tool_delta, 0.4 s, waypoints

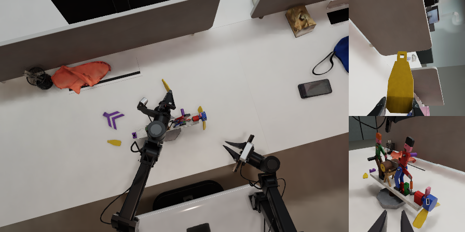R 219 1148 66, -87 6 48, 48 0 88, 16. L -22 1025 251, 23 21 95, 29 -95 14, 27. Camera 1353, 0 99 16, 100 0 0

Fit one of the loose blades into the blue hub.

R500500500500500500501 L406509476496492469473
